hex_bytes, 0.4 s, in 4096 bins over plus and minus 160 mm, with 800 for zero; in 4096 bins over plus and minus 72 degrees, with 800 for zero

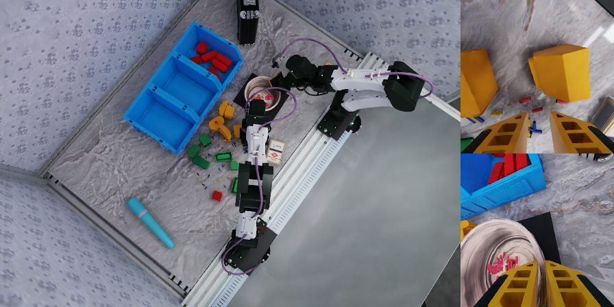R 170 1225 529, -65 72 26, 63 30 71, 6. L 92 1268 298, 1 100 1, 100 -1 -1, 21. Camera 1290, 1 98 20, 100 -1 0

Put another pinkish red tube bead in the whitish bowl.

800800800800800800FB77E27FF8557FF7D9801C43
